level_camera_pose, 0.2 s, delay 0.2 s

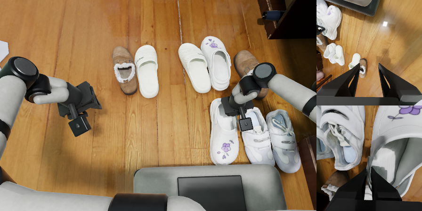R 305 882 337, 17 98 -9, -97 15 -17, 10. L -195 683 272, 33 94 1, -88 31 -37, 48. Camera 977, 1 92 39, 100 -1 0
R576720334517598491403515483010 L451671318533594501412531463048

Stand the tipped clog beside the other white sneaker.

R574726336518598490403516482000
